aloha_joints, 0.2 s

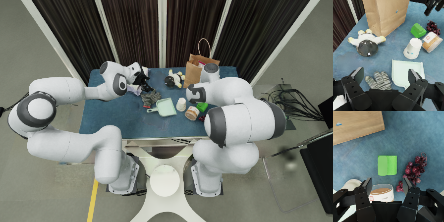R joints -15 -11 20 -157 -3 151 -2, 416 -236 159, 9 -9 -99, -58 -81 2, 55. L joints -84 -42 83 -154 5 164 22, 474 107 218, 25 -63 -73, -93 -38 1, 80. Camera -196 -7 1159, 46 1 -89, 3 -100 1
[-1.471, -0.731, 1.453, -2.683, 0.079, 2.867, 0.380, 0.94, -0.267, -0.196, 0.341, -2.732, -0.055, 2.630, -0.043, 0.65]

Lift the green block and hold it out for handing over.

[-1.471, -0.731, 1.453, -2.683, 0.079, 2.867, 0.380, 0.94, -0.298, -0.091, 0.359, -2.710, -0.144, 2.721, 0.033, 0.65]
